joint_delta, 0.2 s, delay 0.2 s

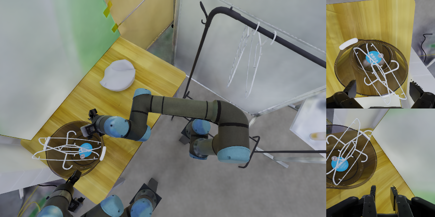R joints 120 -96 98 -134 -98 144, 469 78 448, 65 21 -73, 71 -50 49, 27. L joints 71 -126 113 -103 -83 -15, 375 357 402, 44 -1 -90, 2 100 0, 88. Camera 85 -6 1239, 17 -23 -96, -80 -61 0

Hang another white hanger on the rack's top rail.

R509732433427571716501
